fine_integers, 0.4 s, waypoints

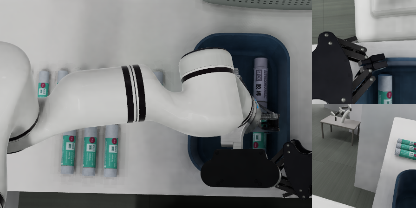R 175 -82 64, -15 81 -57, 95 28 14, 2. L 252 -66 54, -1 -22 -97, 4 97 -22, 30. Camera 140 -2 903, 18 12 -98, 2 -99 -12
17469,-8157,6387,-13150,-19048,-8525,249,25247,-6647,5450,-559,-31191,3526,3029

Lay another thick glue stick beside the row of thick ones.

17479,-8162,6377,-13163,-19058,-8513,0,25444,-7352,2589,-551,-31199,3523,2917
